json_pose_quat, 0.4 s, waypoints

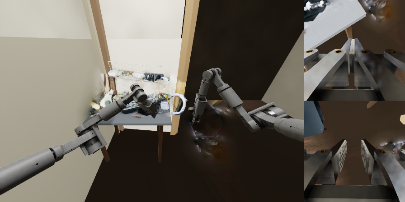R 578 -282 203, 4 -1 -100, 97 -23 4, 24. L 650 -12 202, 42 -29 -86, -57 -82 0, 0. Base. Camera 53 -2 675, 87 1 -50, 0 -100 -1
{"right": {"position": [0.578, -0.282, 0.203], "rotation": [0.016, 0.785, 0.619, 0.012], "gripper": 0.024}, "left": {"position": [0.650, -0.012, 0.202], "rotation": [0.077, 0.921, -0.287, 0.251], "gripper": 0.000}, "base": [0.000, 0.000, 0.000]}

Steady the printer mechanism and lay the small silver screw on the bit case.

{"right": {"position": [0.578, -0.281, 0.203]}, "left": {"rotation": [0.078, 0.921, -0.286, 0.251]}, "base": [0.019, -0.001, 0.018]}
